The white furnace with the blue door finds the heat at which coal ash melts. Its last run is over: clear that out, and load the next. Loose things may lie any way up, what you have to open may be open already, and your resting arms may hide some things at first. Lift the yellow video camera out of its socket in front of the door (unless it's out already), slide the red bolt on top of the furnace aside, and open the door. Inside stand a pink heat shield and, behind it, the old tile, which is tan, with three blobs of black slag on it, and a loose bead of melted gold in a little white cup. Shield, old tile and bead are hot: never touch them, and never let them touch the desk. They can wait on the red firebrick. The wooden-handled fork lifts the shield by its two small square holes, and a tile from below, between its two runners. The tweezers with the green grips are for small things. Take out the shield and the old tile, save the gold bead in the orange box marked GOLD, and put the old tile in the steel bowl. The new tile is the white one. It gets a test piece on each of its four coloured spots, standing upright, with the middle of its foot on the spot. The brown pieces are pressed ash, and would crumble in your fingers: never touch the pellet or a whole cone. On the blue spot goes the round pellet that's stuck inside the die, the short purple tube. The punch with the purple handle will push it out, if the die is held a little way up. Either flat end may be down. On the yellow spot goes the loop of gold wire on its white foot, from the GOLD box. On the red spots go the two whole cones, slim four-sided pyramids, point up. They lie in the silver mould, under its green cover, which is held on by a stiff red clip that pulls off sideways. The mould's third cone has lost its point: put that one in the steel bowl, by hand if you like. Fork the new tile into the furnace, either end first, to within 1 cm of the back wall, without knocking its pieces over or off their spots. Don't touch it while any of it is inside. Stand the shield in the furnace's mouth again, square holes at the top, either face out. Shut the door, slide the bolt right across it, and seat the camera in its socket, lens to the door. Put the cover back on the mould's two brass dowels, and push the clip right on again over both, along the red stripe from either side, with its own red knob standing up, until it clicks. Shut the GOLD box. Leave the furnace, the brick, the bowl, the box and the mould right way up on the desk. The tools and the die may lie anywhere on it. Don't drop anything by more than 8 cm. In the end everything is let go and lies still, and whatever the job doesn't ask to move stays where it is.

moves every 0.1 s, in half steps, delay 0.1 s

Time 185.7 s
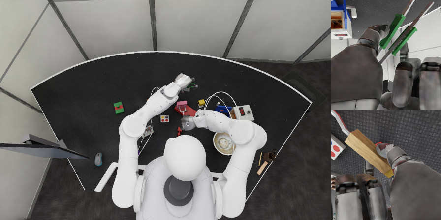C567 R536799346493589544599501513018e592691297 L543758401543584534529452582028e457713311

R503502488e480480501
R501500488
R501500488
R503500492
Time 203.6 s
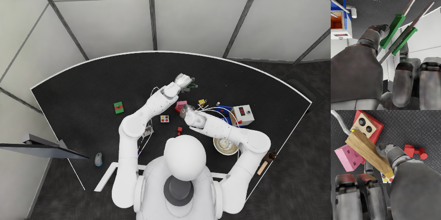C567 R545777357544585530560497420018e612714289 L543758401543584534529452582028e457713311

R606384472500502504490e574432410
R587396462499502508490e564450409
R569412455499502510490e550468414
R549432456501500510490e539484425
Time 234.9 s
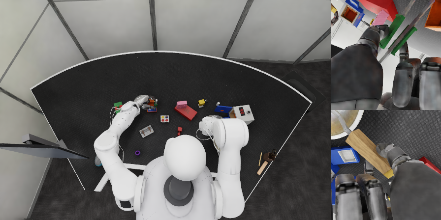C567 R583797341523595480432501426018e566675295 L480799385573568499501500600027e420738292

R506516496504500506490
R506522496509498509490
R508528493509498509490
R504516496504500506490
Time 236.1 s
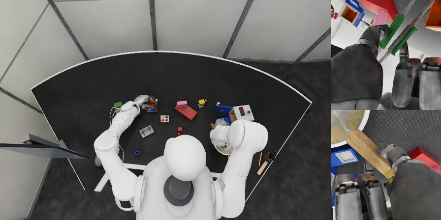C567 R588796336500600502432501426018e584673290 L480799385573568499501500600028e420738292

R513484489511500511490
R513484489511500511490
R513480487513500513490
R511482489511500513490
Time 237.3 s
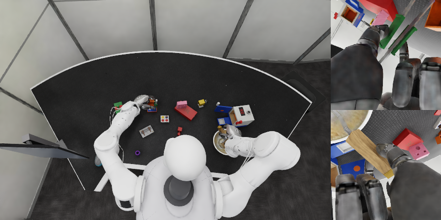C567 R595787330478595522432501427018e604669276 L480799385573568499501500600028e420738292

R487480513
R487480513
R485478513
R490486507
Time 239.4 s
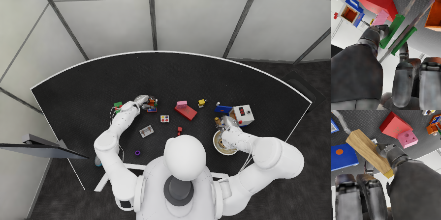C567 R586770338478595522432501427018e597658268 L480799385572569498502500600028e420738293

L537510481496520552500e508462524
L527506484501524568500e512450529
L504498496509520574500e512446527
L488488505515514565500e510452521
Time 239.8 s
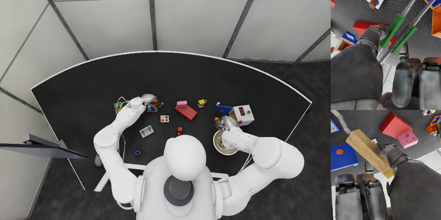C567 R586770338478595522432501427018e597658268 L485801381537593490515505599028e422730297

L486486507513508543500e507468512
L492494505505504516500e502488504
hold
hold
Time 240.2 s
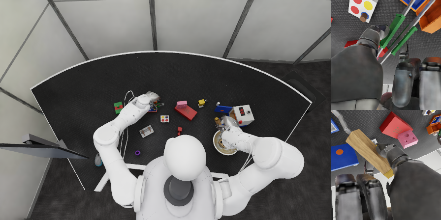C567 R586770338478595522432501427018e597658268 L483799382512599495519503598028e423724299

hold
hold
L498510500500494500500
L496520502502490500500
L496520500502494500500
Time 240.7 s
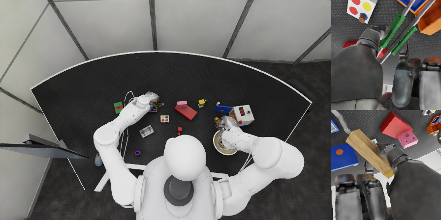C567 R586770338478595522432501427018e597658268 L482801383511599496517502599028e423725299

L496516500
L496516502
L498516500
L496514500
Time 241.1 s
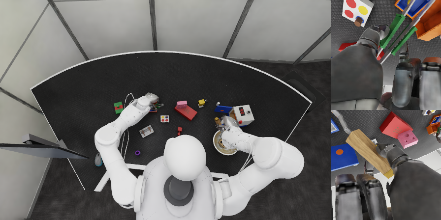C567 R586770338478595522432501427018e597658268 L482804383511599497515502599028e423727299

L496514500
L496516500
L498516500
L500508500
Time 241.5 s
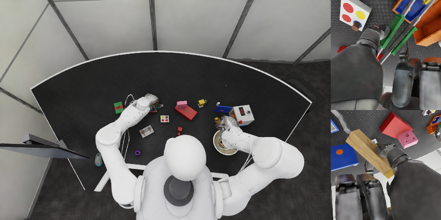C567 R586770338478595522432501427018e597658268 L481807383511599497515502599028e424728299

hold
L502502500500500496491
L502502500500500494491
hold
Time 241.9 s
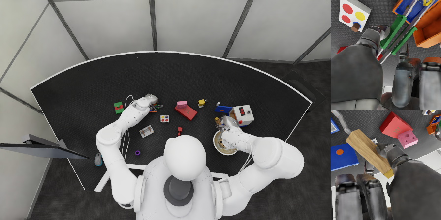C567 R586770338478595522432501427018e597658268 L481808383513599496515502599024e424729299

hold
hold
hold
L500488500
L500476500
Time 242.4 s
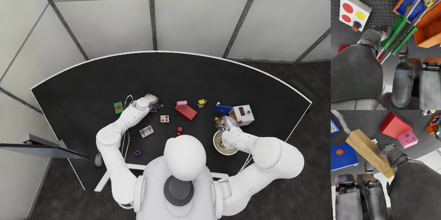C567 R586770338478595522432501427018e597658268 L481808383514599496515502599022e424728299

L500470500
L500472500
L498472502
L498472502
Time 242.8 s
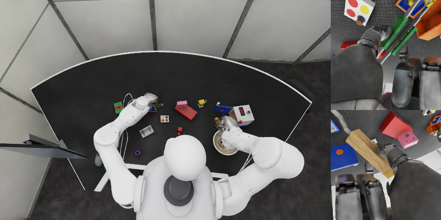C567 R586770338478595522432501427018e597658268 L481802382514599496516502599022e422726299

L500484502
L500496500
hold
hold
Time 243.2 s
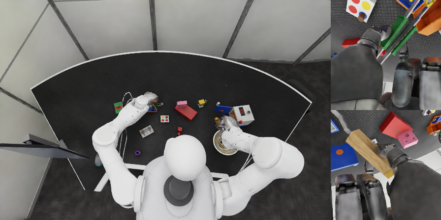C567 R586770338478595522432501427018e597658268 L481800383514599496515502599022e421725298

hold
L518504493e502502502
L558512470e508508503
L602518443502502498500e514514505
L615516426e516516505
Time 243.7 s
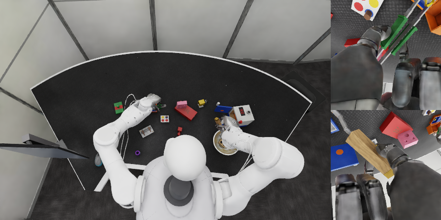C567 R586770338478595522432501427018e597658268 L490801378514599497515501599022e423726299

L603512420500500496500e516514505
L566506445e510510503
L526502478e506504502
L504500498
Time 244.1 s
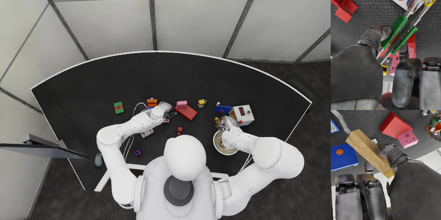C567 R586770338478595522432501427018e597658268 L507803365516599497515501599022e425728300

hold
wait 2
L500504500
L500510500
L500512500
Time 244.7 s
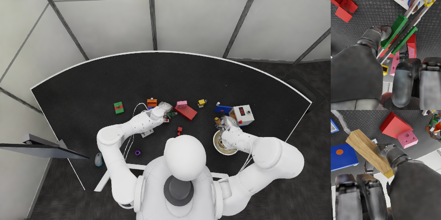C567 R586770338478595522432501427018e597658268 L507804365516599497515501599022e425729300

L502510500
L502508498
L500508498
L500506500
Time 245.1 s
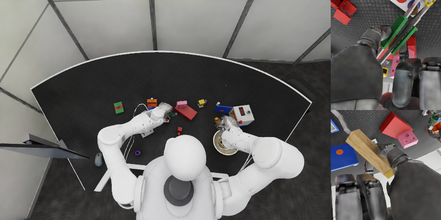C567 R586770338478595522432501427018e597658268 L507806365516599497515501599022e426729300

hold
L500500500500500504511
L498498502501500508511
hold
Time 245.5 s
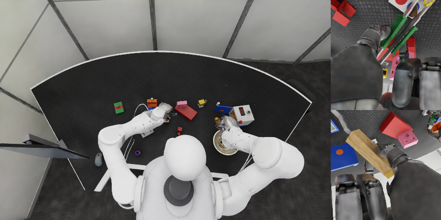C567 R586770338478595522432501427018e597658268 L507806365514599497515501599026e426730300

hold
hold
hold
L504490500
L508478499
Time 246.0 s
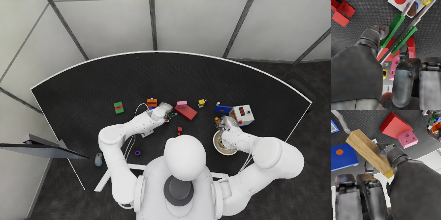C567 R586770338478595522432501427018e597658268 L507806365513599497515501599028e427729300

L512472497
L512474497
L510478499
L504488500
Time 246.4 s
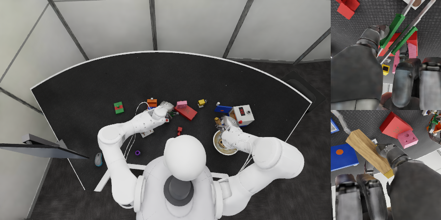C567 R586770338478595522432501427018e597658268 L510800365513599497515501599028e427727301

hold
hold
hold
L502500498502502502500e502498502
L507502491504508504500e504490504
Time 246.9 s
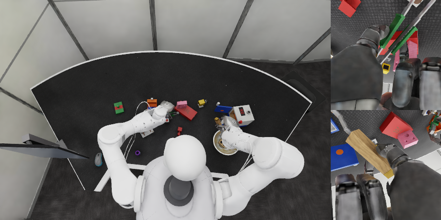C567 R586770338478595522432501427018e597658268 L510800365512599497515501599028e427726301

L515504485511516507500e507482508
L520504474517524513500e511474511
L518506467519528515500e511464513
L511510461521532517500e513456513
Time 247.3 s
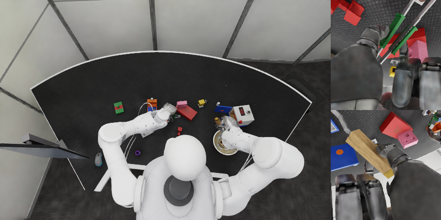C567 R586770338478595522432501427018e597658268 L513801360505600505529494596028e428722303

L505514454521536519500e515450513
L492518446520540521500e517444511
L476520446520542521500e515440509
L462522443518542521500e514438505
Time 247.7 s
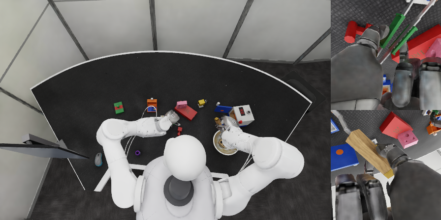C567 R586770338478595522432501427018e597658268 L512805350495598520556486582028e431711305

L446520442512538521500e516436501
L432518445508534522500e514436497
L426512447505532520500e514438495
L420508450503528518500e511440491
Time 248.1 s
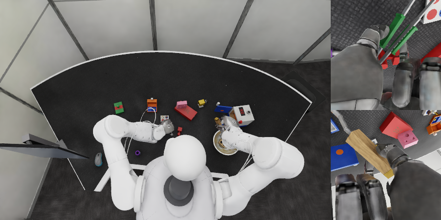C567 R586770338478595522432501427018e597658268 L499809337487594530578491562028e434698305

L418502454501522516500e509446489
L425498459499518514500e509454487
L437496466499514512500e507462489
L454496475499508508500e505472492
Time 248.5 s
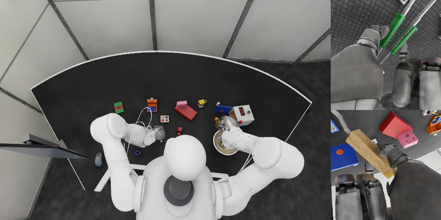C567 R586770338478595522432501427018e597658268 L481810327480592533588501548028e436687303

L473496486498504504500e504484494
L490498495e502492498
hold
hold
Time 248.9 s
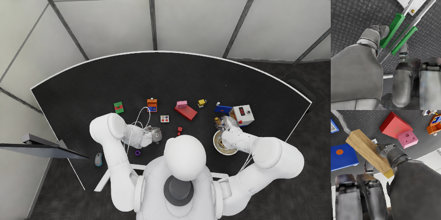C567 R586770338478595522432501427018e597658268 L478809325479592533588503547028e437685302

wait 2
L498508504
L497516508
L496518506e470528500
L496518504e462530497
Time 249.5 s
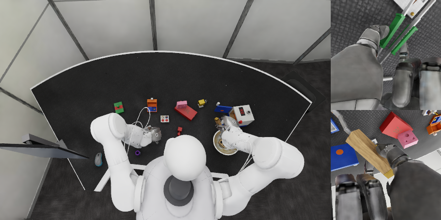C567 R586770338478595522432501427018e597658268 L477811326479592533588503547028e437686303

L494518506
L496516506
L496516506e478524498
L496516506e472526496
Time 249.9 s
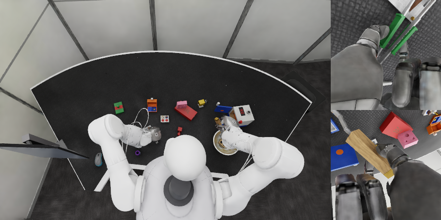C567 R586770338478595522432501427018e597658268 L477815328479592533588503547028e432691303

L494510502
hold
hold
L498504498496500496487
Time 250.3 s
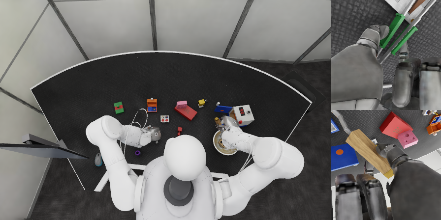C567 R586770338478595522432501427018e597658268 L476816328479592533588503547028e429694302

L498506496492500495487
L498504496494500496494
Le488508495
Le488506495
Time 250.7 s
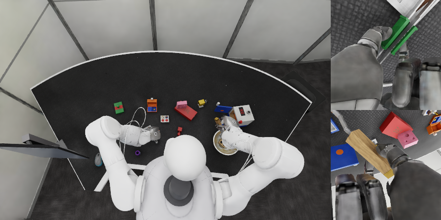C567 R586770338478595522432501427018e597658268 L476817328482594530589503546019e428694302

hold
L500490498
L500478500
L500470502
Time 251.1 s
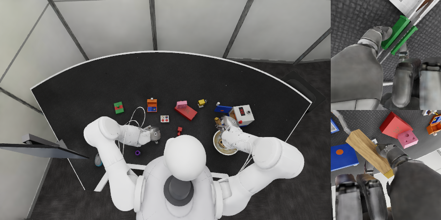C567 R586770338478595522432501427018e597658268 L476816328482594529589503546019e426694301

L498472500
L498476502
L500486502e483496489
L500496502e485504493
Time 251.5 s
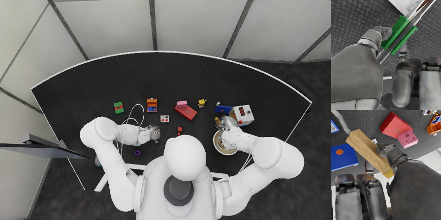C567 R586770338478595522432501427018e597658268 L476810328482594529589503546019e425690299

hold
hold
hold
L506498500e494506498
L522496502500502498500e484516495
